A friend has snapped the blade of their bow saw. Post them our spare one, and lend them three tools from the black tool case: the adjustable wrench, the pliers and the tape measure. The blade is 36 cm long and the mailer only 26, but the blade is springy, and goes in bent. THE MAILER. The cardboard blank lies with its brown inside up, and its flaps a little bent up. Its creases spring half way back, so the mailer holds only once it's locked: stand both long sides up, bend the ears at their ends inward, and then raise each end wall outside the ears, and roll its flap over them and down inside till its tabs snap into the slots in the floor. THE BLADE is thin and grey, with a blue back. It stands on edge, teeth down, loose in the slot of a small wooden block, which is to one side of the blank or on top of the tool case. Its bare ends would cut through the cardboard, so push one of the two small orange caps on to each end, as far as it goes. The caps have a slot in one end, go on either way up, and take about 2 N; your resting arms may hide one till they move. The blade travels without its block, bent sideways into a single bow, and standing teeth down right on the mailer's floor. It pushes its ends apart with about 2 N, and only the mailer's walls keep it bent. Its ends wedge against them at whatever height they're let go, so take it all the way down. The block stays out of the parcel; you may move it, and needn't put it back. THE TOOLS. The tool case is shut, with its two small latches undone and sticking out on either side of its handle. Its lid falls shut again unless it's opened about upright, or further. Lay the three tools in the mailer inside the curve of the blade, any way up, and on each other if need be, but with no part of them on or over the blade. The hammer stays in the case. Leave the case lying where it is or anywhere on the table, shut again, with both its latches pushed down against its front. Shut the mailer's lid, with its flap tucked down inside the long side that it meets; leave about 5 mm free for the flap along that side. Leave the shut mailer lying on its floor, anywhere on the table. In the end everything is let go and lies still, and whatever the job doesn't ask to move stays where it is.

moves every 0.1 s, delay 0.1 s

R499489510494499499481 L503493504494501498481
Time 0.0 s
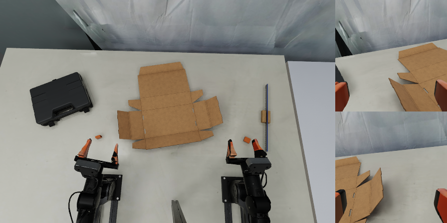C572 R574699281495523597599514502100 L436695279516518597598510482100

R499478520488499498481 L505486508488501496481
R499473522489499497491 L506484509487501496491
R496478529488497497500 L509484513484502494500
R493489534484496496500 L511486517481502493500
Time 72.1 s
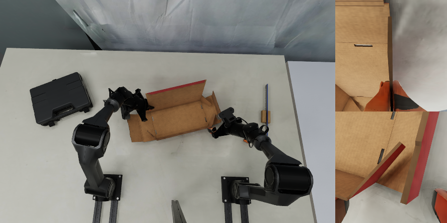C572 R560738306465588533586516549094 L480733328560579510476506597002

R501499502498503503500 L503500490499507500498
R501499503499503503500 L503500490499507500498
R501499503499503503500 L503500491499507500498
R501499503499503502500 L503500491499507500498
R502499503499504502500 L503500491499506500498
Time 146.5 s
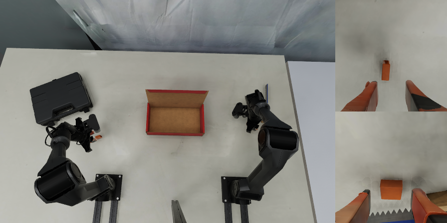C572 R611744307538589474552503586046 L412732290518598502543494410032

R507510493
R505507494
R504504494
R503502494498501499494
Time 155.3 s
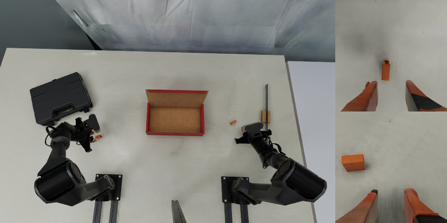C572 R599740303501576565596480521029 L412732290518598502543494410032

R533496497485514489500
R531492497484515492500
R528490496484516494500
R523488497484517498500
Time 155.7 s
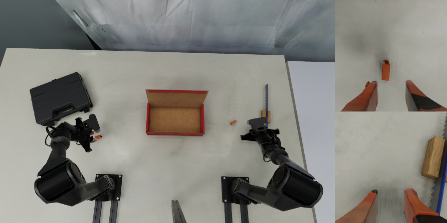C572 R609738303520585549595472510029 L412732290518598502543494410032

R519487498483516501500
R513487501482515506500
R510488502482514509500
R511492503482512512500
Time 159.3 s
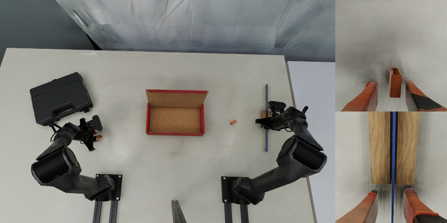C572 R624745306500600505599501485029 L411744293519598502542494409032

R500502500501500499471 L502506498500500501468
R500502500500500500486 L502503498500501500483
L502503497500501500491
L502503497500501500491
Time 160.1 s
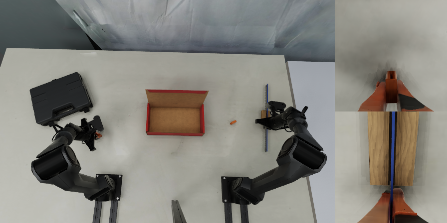C572 R624745306500600505599501485002 L411745293519598503541494409010

R500489500 L501473497
R500475499500500498499 L511473499498503501491
R501461500500500496499 L519480503496506502491
R488461496500495496499 L523489504495506503491
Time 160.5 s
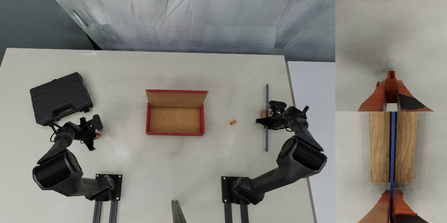C572 R624742306500600505599501485002 L413740293518598501540494408010

R476467490498490496499 L522491504496506503491
R468477487497487497499 L518492504497505503491
R465481481496486498499 L518492503498505503491
R466481477497484498499 L518492503498505503491
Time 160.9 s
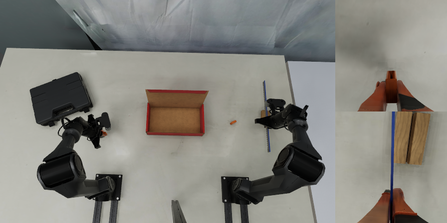C572 R617732304503600504600497494002 L421738294516599495534490406010

R468481476498484497499 L518492503498505503491
R469481474499484497499 L518492502498505504491
R470482472500484497499 L518491502498505504491
R472484471500484497499 L517491501498504504491
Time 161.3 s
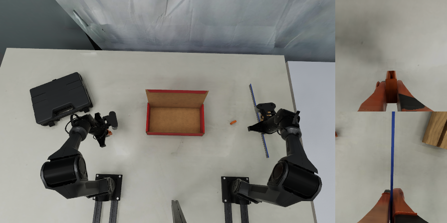C572 R605726296505600503599495514002 L428736295512599491528488405010

R472486470502483497499 L519491501499505505491
R472487468503481497499 L521490500499505506491
R478490474503484498499 L517491500500504505491
R478492477504483498499 L518490500500504505491
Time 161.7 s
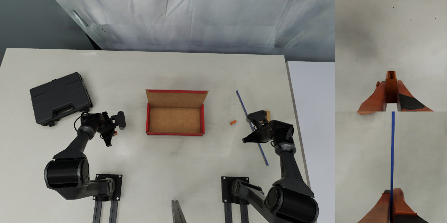C572 R596722286506600507594492532002 L435734294507599488523487404010

R475493478506482499499 L521490500500505506491
R473495482507479499499 L525488499501506507491
R473496487508478499499 L526488497501506507491
R474496496508478499499 L526487496502506507491
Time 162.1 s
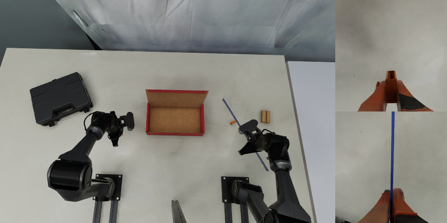C572 R589720280505599513587489549002 L442733294501599487518488402010

R475495502509478499499 L525487496503506508491
R475494508508478499499 L525486496504505508491
R474494511508477499499 L525486495505505507491
R472494513507477499499 L524485494506505507491
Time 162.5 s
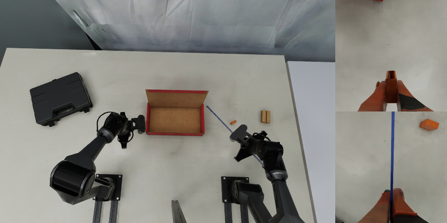C572 R580719280501598521569484570002 L452729291491599490511491401010

R471493514506477499499 L524485494506505506491
R469493515505477499499 L524485494507504506491
R468492518504477499499 L524484493508504505491
R466493518504478499499 L524484492509504505491
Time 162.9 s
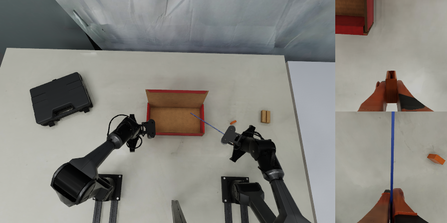C572 R572718283496597524551481584002 L460726289485599495506496400010

R464494517503478499499 L523483492509504504491
R461495516503478498499 L523483491510503503491
R461495515502478498499 L522483491510503502491
R473496511502485499499 L515487495508502501491
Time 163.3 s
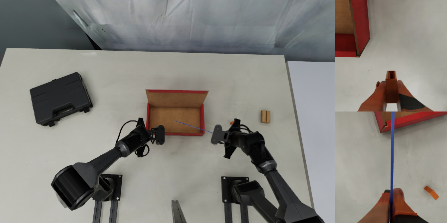C572 R560717288492597523527480594002 L468723285480598505501505400010

R476497508502487499499 L512488496507502500491
R477498507502488499499 L511488496507501500491
R476498507502488499499 L511488496507501500491
R479497507502489499499 L510488497506501500491
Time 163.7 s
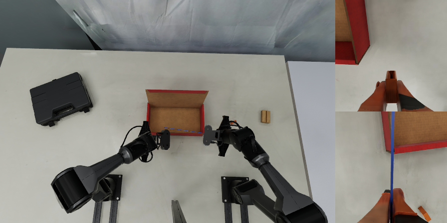C572 R551717290489597520511481598002 L473720282479597512498512401010

R486497505502493499499 L506491499505501500491
R493497504502496500499 L506491499505501499491
R497497503502498500499 L507490498505501499491
R498497503 L507490498505501499491
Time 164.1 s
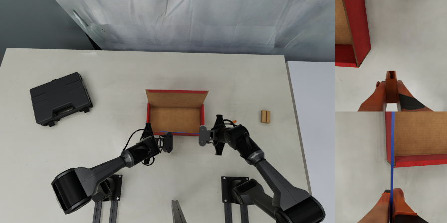C572 R548717290489597520505481598002 L475719281479597515496515401010

R498497503 L507490498505501499491
R498497503 L507490498505501499491
R498498503 L507490498505501499491
R499498503 L506491499504500499491
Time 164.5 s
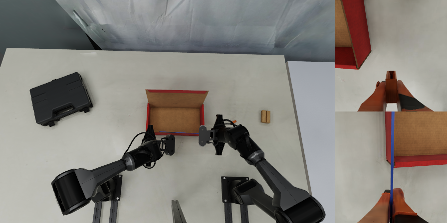C572 R548717291489597520505480598002 L477718279479596518495518402010

R499498502 L504492501504500499491
R499498502 L502493502503500499491
R499499502 L501494502
R499499502 L501494502
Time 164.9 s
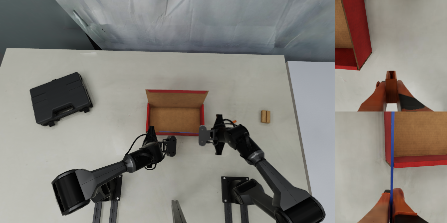C572 R548717291488597520504480598002 L478717279479596520495519402010

L501494502
L501494502
R500499502 L501494502
L501494503
L501495502
L500497501
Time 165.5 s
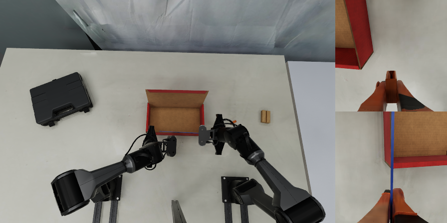C572 R548717291488597521504479598002 L478716279480596521495520402010

L500498501
L500498501
L500498501
L500498501
L500498501
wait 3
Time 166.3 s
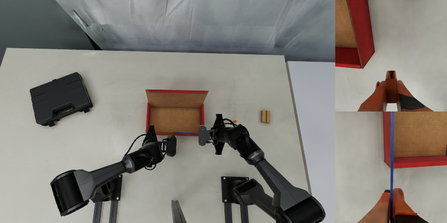C572 R548717291488597521504479598002 L478716279480596521495521402010

hold
L500496511
L500492521
L499494518
L498496519
L498497519
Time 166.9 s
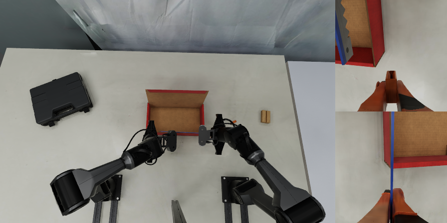C572 R548717291488597521504479598002 L479713284482596523495522403010

L498497519
L498500513
L498501510
L499501509
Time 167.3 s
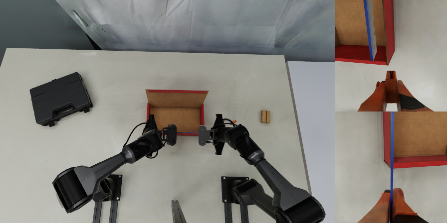C572 R548717291488597521504479598002 L479711290481595523495523403010

L499500509
L499501509
L499501508499500502491
L499502508
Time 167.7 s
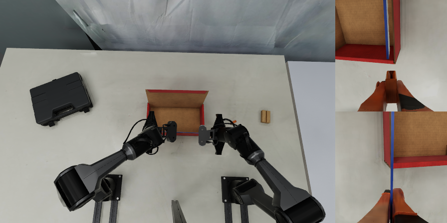C572 R548717291488597521504479598002 L479709293481595523495523403010

L499502507
L498502506
L498503504
L498504502
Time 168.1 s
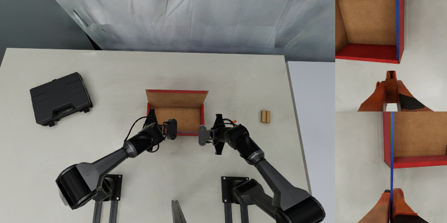C572 R548717291488597521504479598002 L479709295481595523495523403010

L499504501
L499504501
L499504501
L499504501
L499504501
L499504501
L499503501
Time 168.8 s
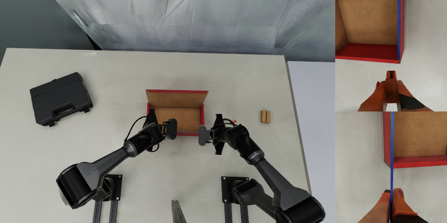C572 R548717291488597521504479598002 L479709295480595523494522403010

hold
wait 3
L504499497500500499491
L508498495
L509497495500499498491
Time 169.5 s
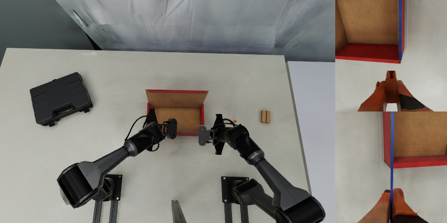C572 R548717291488597521504479598002 L479710295480595523494522403010

L507498495
L507498495
L508498494499499498491
L510498494
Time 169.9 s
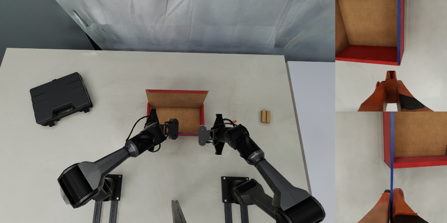C572 R548717291488597521504479598002 L481708295481595523495522403010

L510498493
L507499494
L504500496
L503500497
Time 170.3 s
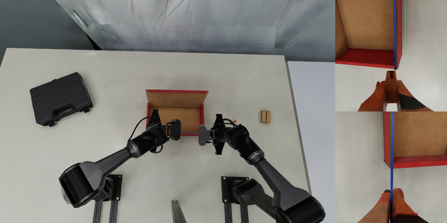C572 R548717291488597521504479598002 L483708294481596522495522403010

L503500497
L502500497
L502501497
L502501497
L502501497
L502501497
L502501497
L502501498
hold
